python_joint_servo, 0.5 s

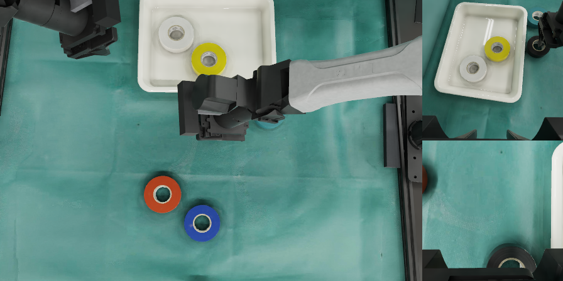R joints 1 116 76 -26 -3 -6, 15 -47 21, -3 41 -91, 100 8 0, 41. L joints 25 76 62 -41 9 17, 135 184 156, 13 -57 -82, -99 -16 -5, 41. Camera -155 8 797, 17 -3 -98, 1 -100 4
right.servo_j([0.011, 2.026, 1.330, -0.459, -0.047, -0.112])
right.gripper.move(0.041)
left.servo_j([0.434, 1.332, 1.076, -0.710, 0.150, 0.296])
left.gripper.move(0.041)

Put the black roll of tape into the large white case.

right.servo_j([0.013, 2.016, 1.335, -0.466, -0.046, -0.110])
right.gripper.move(0.000)
left.gripper.move(0.042)
